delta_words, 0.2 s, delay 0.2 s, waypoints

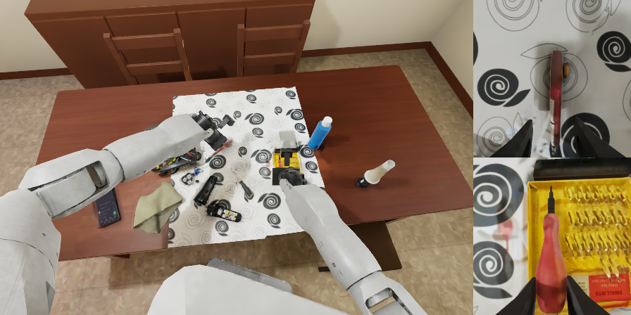R 188 892 371, 1 86 51, 100 0 -1, 27. L -73 858 497, 22 95 22, 68 1 -74, 36. Base. Head 17 63. Camera 920, 0 89 45, 100 0 0

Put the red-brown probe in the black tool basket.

R left 4 up 1 away 1 tipaway 0 open 8 L down 1 near 1 tipnear 1 open 1 B500500500
